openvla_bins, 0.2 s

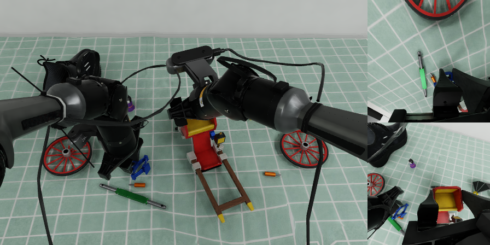R 24 -30 626, -23 7 97, 94 -26 24, 72. L -118 89 631, 6 61 79, 39 -74 54, 21. Camera 577, 1 -63 -77

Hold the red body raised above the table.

128 128 128 128 128 128 81 128 127 127 128 128 128 0
